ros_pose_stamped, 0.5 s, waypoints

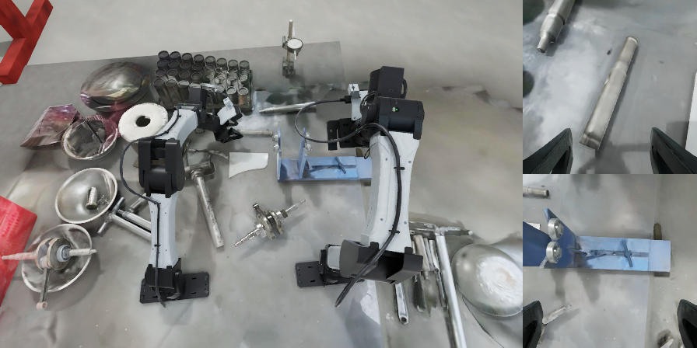R 275 -282 302, 47 -2 -88, -3 -100 1, 98. L 525 17 54, 18 -74 -65, -97 -23 -1, 59. Camera -116 -34 873, 48 -2 -88, -9 -100 -2
right_pose: {position: {x: 0.2747, y: -0.2820, z: 0.3019}, orientation: {x: 0.970, y: -0.012, z: 0.242, w: 0.007}}
right_gripper: {position: 0.0982}
left_pose: {position: {x: 0.5246, y: 0.0169, z: 0.0540}, orientation: {x: 0.712, y: -0.564, z: 0.330, w: 0.256}}
left_gripper: {position: 0.0592}

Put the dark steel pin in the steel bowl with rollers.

right_pose: {position: {x: 0.2746, y: -0.2819, z: 0.3020}, orientation: {x: 0.970, y: -0.012, z: 0.242, w: 0.007}}
left_pose: {position: {x: 0.5348, y: -0.0363, z: 0.0068}, orientation: {x: 0.704, y: -0.573, z: 0.324, w: 0.267}}
left_gripper: {position: 0.0596}
